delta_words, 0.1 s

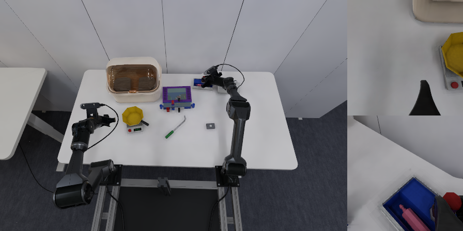R 194 1010 798, -51 58 64, 78 0 62, 17. L -377 851 420, -5 81 59, 100 0 9, 45. Camera 1079, -1 89 45, 100 2 0

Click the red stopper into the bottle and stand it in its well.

R right 2 down 9 tipnear 1 cw 1 close 17 L open 1
